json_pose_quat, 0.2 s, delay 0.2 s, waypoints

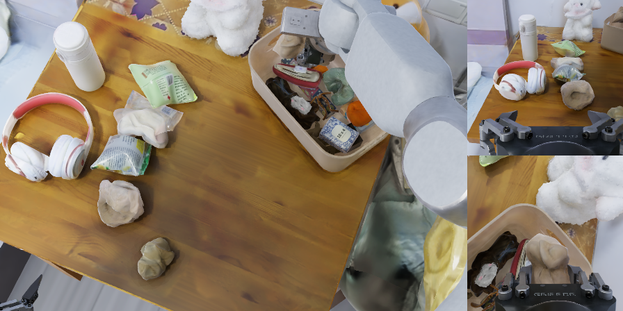R 765 -115 140, 41 17 -90, 91 -10 40, 51. L 302 347 188, 79 -20 -58, -24 -97 0, 102. Camera 148 -17 1156, 35 2 -94, 5 -100 0
{"right": {"position": [0.765, -0.115, 0.140], "rotation": [0.082, 0.710, 0.667, 0.212], "gripper": 0.051}, "left": {"position": [0.302, 0.347, 0.188], "rotation": [0.056, 0.881, -0.107, 0.457], "gripper": 0.102}}

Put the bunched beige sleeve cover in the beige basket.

{"right": {"position": [0.780, -0.129, 0.110], "rotation": [0.085, 0.710, 0.665, 0.214], "gripper": 0.012}}
